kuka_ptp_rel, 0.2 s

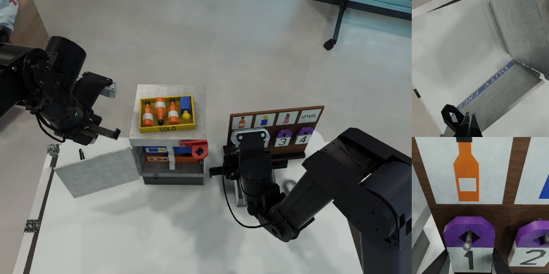R joints 34 117 36 63 29 9, 412 -115 107, 94 7 -33, 8 -100 0, 33. L joints -16 99 88 -63 0 8, 369 200 220, 21 -9 -97, -40 -92 0, 0. Camera -28 -5 780, 57 -3 -82, -4 -100 1

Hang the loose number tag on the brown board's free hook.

R: PTP_REL {A1 0.01, A2 -0.22, A3 -0.28, A4 0.34, A5 -0.12, A6 -0.17}
R: GRIP(45.9)
L: PTP_REL {A1 0.07, A2 0.41, A3 -1.50, A4 2.37, A5 0.00, A6 0.63}
